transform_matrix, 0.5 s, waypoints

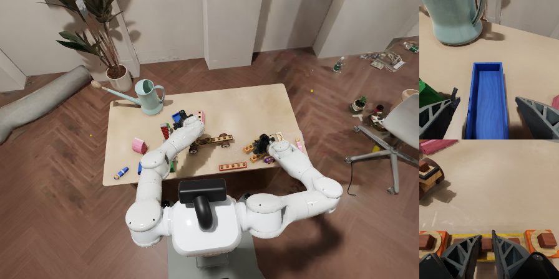R 477 -307 40, 59 39 -71, 55 -83 0, 13. L 651 125 62, 62 35 -71, 49 -87 0, 71. Camera -138 -21 1304, 46 -1 -89, -6 -100 -2
right matrix: 0.590 0.553 0.588 0.477 0.392 -0.833 0.390 -0.307 0.706 0.001 -0.708 0.040; gripper: 0.013
left matrix: 0.617 0.490 0.616 0.651 0.347 -0.872 0.346 0.125 0.706 0.000 -0.708 0.062; gripper: 0.071

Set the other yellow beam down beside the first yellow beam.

right matrix: 0.590 0.555 0.586 0.479 0.392 -0.832 0.393 -0.312 0.706 -0.002 -0.709 0.037; gripper: 0.000
left matrix: 0.616 0.491 0.616 0.651 0.348 -0.871 0.347 0.125 0.707 0.001 -0.707 0.062
